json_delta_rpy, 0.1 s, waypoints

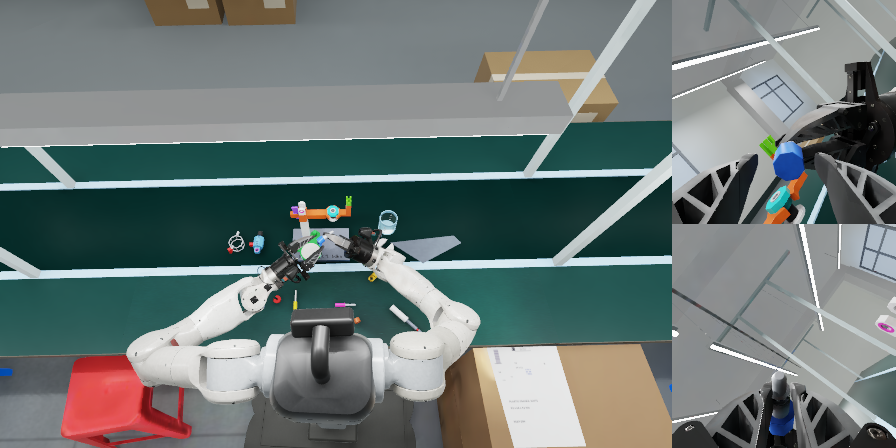R 431 -2 314, 23 83 50, 60 29 -75, 13. L 409 32 312, 57 -81 16, -52 -50 -69, 42. Camera -152 -30 1395, 50 0 -86, -2 -100 -1

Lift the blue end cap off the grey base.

{"right": {"position": {"x": -0.1, "y": -0.2, "z": -0.8}, "rotation": {"roll": 0.0, "pitch": 0.0, "yaw": -0.2}, "grip": 0.00}, "left": {"position": {"x": 6.8, "y": -8.3, "z": 1.4}, "rotation": {"roll": 0.0, "pitch": 0.2, "yaw": 0.0}, "grip": 0.00}}
